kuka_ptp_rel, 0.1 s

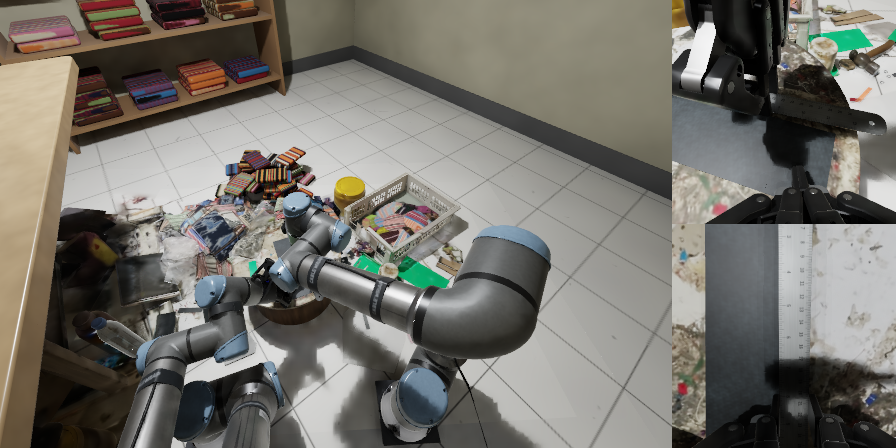R joints -38 -91 -111 -68 90 29, 397 15 38, 0 0 -100, 38 -93 0, 26. L joints -74 -50 -152 -51 53 63, 322 62 27, 39 -51 -77, -80 -60 0, 0. Camera -118 -65 846, 66 -3 -75, -5 -100 0

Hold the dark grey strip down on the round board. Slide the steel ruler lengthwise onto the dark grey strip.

R: PTP_REL {A1 0.21, A2 -0.59, A3 0.58, A4 0.01, A5 0.00, A6 0.96}
R: GRIP(0.0)
L: PTP_REL {A1 0.03, A2 0.05, A3 -0.01, A4 -0.06, A5 0.00, A6 0.03}
L: GRIP(0.0)
